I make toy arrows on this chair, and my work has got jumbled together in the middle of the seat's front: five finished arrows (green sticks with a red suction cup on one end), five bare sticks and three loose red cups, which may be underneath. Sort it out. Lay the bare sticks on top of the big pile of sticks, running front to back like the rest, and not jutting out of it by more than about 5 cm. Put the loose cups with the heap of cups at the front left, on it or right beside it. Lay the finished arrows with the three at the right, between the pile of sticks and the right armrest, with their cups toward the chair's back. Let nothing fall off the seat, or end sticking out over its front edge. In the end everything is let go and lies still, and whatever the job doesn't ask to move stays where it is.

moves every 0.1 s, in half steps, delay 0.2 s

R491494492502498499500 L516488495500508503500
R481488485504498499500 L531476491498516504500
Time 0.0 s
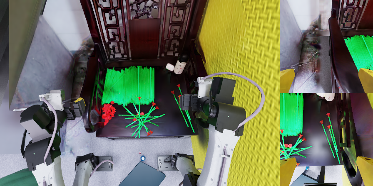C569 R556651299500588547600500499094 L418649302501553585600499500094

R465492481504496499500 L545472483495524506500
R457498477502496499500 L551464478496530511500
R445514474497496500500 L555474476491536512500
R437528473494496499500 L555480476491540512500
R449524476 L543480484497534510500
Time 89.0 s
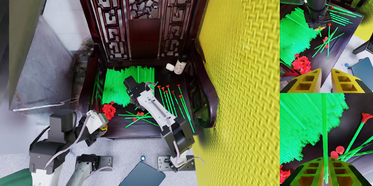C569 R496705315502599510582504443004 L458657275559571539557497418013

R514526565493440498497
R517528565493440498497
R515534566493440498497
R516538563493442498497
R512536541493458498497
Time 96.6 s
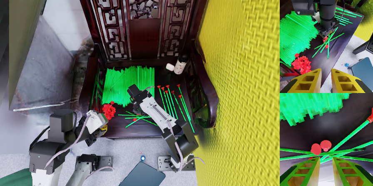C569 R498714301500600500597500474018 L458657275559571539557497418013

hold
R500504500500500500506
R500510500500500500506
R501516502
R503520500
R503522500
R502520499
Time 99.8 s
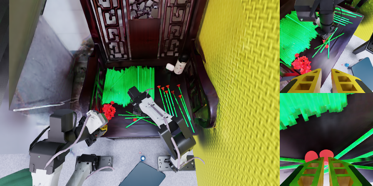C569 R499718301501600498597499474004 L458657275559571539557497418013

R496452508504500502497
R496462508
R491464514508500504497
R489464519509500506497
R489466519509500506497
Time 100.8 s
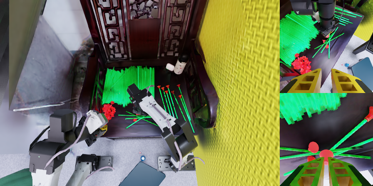C569 R499712301501600498597498474004 L458657275559571539557497418013

R500494503
hold
hold
R486494511503506500497
R470486520505512504497
R449490522504526505497
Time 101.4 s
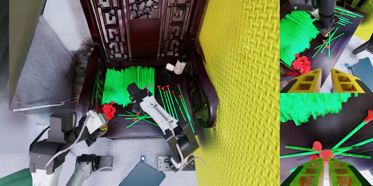C569 R498709302500600501596500474004 L458657275559571539557497418013

R437506513498536501497
R426522509492546499497
R422530507489554499497
R417530510492560499497
R417528510492564499497
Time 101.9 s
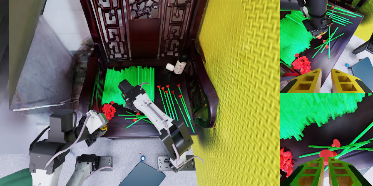C569 R484705307496600505590505456004 L458657275559571539557497418013

R417534510492564499497
R419538512492564499497
R422546510490564497497
R429552509490560497497
R451550505492546496497
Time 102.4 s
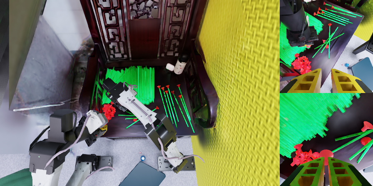C569 R468705310495600505571507430004 L458657275559571539557497418013

R467556500492534496497
R479560499494524495497
R482562496494518495497
R490562493492510493497
R496558491492506493497
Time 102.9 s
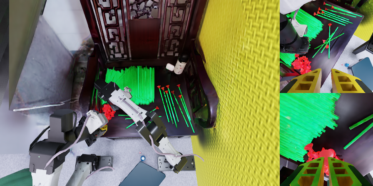C569 R459710312496600504552506415004 L458657275559571539557497418013

R500556490492504493497
R503558488491502492497
R508564484490502490497
R511570481489502489497
R513570480487502487497
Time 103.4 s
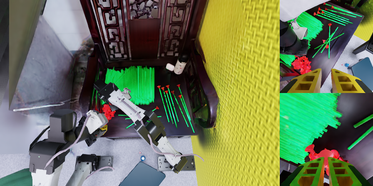C569 R458712313495600505550507414004 L458657275559571539557497418013

R513564480489500489497
R511560481489500489497
R509556483490500490497
R509552483490500490497
R509552483490500490497
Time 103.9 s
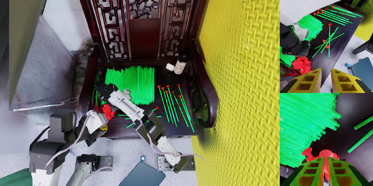C569 R458714312496600504550505414004 L458657275559571539557497418013

R509552483490500490497
R506544485491500492497
R503526490496500495497
R499508496
hold
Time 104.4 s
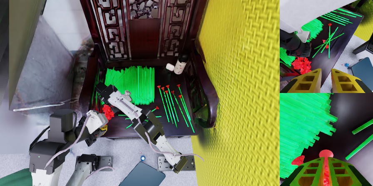C569 R460721310500600500550500414004 L458657275559571539557497418013

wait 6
R501496502
hold
R500496500
R500494503
R500494503
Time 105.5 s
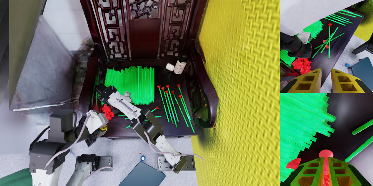C569 R460722310501600499550499413004 L458657275559571539557497418013

R498494501500500500516
R500494503500500500516
R500494503501500502510
R498494504
R498494501
R498494501
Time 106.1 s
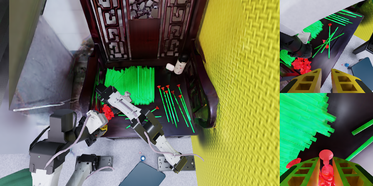C569 R460722310501600499550499413018 L458657275559571539557497418013

R492464509504500505500
R485434514510500510500
R498418524511502511500
R519414525509502508500
R533438513505484504500
R538466506501468502500
R542484498500454500500
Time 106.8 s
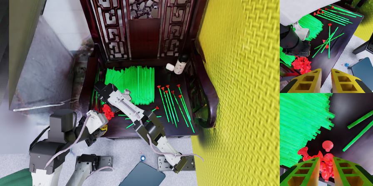C569 R460712311498600502550503414018 L458657275559571539557497418013

R543496490500446497500
R540496490500442497500
R535490493501440502500
R534488494502438503500
R535490493502438503500
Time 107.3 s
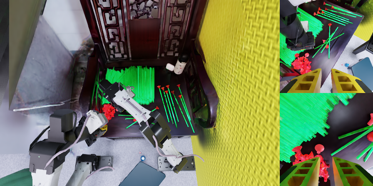C569 R468708309498600502574503432018 L458657275559571539557497418013

R534492492501438502500
R533494490501438502500
R533496490501438502500
R533496490501438502500
R533494490501438504500
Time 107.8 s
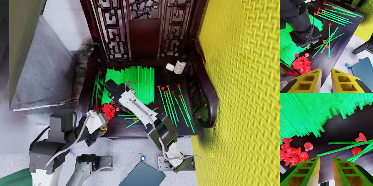C569 R473707308497600503591504460018 L458657275559571539557497418013

R533496490501438504500
R533496490501438504500
R531498488502438503500
R531500488502438503500
R531500488501438502500
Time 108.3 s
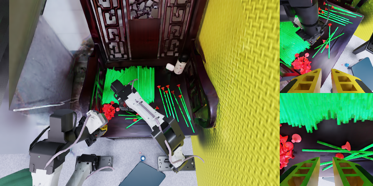C569 R481706306496600504600504498018 L458657275559571539557497418013

R531500488501438502500
R530500490502438503500
R530500487501438504500
R530500487501438504500
R530502487501438504500
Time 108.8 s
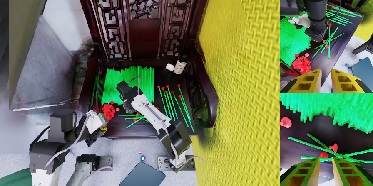C569 R486706304496600504595503530018 L458657275559571539557497418013

R529502488502438503500
R529504488502438503500
R527504487502438503500
R529504485501438504500
R529504485501436504500
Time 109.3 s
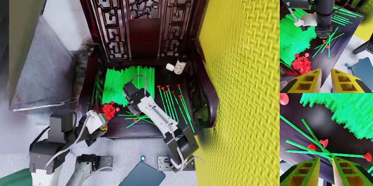C569 R493705303494600505576501565018 L458657275559571539557497418013

R527504487501436504500
R527506487504436505500
R526508485504438505500
R526508485502438503500
R526508485501438504500
